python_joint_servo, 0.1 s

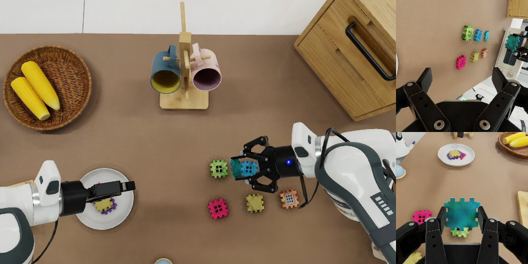R joints -7 5 17 -125 62 116 -125, 499 -105 183, -9 81 -59, 98 16 7, 51. L joints -1 -13 -6 -144 -68 121 25, 452 182 184, 11 -78 -61, 19 -59 79, 87. Camera 487 4 911, 15 -1 -99, -2 -100 1
right.servo_j([-0.128, 0.081, 0.303, -2.182, 1.081, 2.027, -2.185])
right.gripper.move(0.051)
left.servo_j([-0.019, -0.222, -0.112, -2.517, -1.195, 2.115, 0.428])
left.gripper.move(0.087)

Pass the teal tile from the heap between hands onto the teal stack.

right.servo_j([-0.127, 0.049, 0.289, -2.212, 0.922, 2.090, -2.114])
right.gripper.move(0.041)
left.servo_j([-0.006, -0.276, -0.154, -2.556, -1.060, 2.208, 0.293])
